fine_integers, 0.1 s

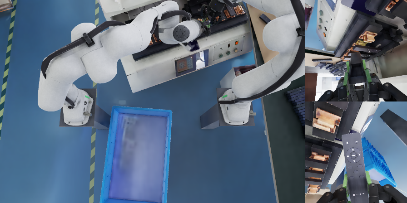R 401 -287 175, -30 25 -92, -64 -77 0, 35. L 371 -262 213, 56 -47 -69, 64 77 0, 35. Camera -307 12 1258, 23 1 -97, 0 -100 -1
40081,-28692,17479,-27759,10061,5696,3539,37094,-26235,21324,8008,22131,-3467,3536

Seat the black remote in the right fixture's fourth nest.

40195,-28848,17364,-27784,10044,5655,4,36978,-26214,21523,8045,22091,-3482,0
